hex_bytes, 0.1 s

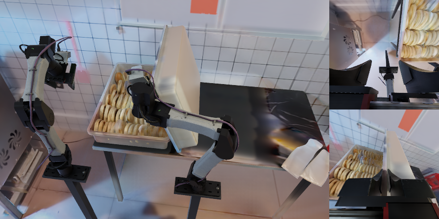R -53 684 796, 10 0 100, 94 -34 -9, 14. L -466 786 901, 8 89 45, 99 -2 -14, 87. Camera 1081, 0 72 69, 100 -1 0

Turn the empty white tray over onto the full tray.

8337EA7F37EF803858FFF8778418117D484F78A000
